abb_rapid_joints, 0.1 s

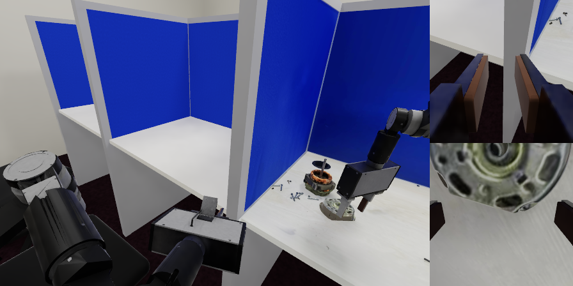R joints 48 96 67 88 27 53 -45, 587 -436 43, 7 2 -100, 27 -96 0, 74. L joints -13 110 0 -115 -40 112 -111, 477 -22 139, 88 -24 -41, -27 -96 -1, 17. Torso joints 332. Base. Camera 123 -2 472, 91 -4 -42, -3 -100 3
T_ROB_R: MoveAbsJ [47.7,95.8,66.8,87.7,27.0,53.2,-45.4], vmax, fine, tool0;
T_ROB_R: g_MoveTo 73.9;
T_ROB_L: MoveAbsJ [-13.0,110.2,-0.5,-114.9,-39.9,112.0,-110.6], vmax, fine, tool0;
T_ROB_L: g_MoveTo 17.3;
Set_torso [332.4];
Set_base [0.0,0.0,0.0];

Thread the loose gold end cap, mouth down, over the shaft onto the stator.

T_ROB_R: MoveAbsJ [46.7,95.5,66.9,86.8,27.6,53.1,-45.1], vmax, fine, tool0;
T_ROB_R: g_MoveTo 74.0;
T_ROB_L: g_MoveTo 17.2;
